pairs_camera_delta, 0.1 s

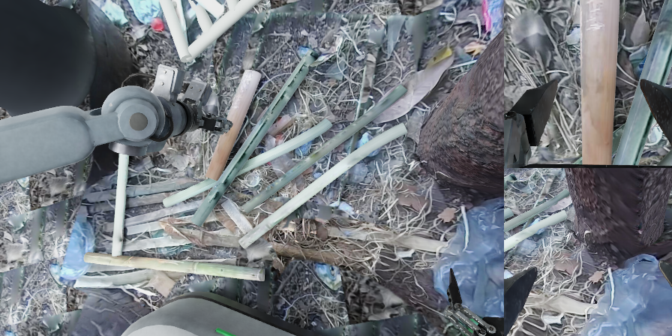R 372 162 544, 15 -72 67, 97 -3 -25, 101. L -81 -111 813, 35 -10 93, 90 30 -31, 70. Camera 851, -28 -11 -95

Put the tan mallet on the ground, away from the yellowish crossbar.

L: position x=+7 y=-5 z=-1 rotation rx=-0.1 ry=-0.4 rz=-0.2 grip=+1
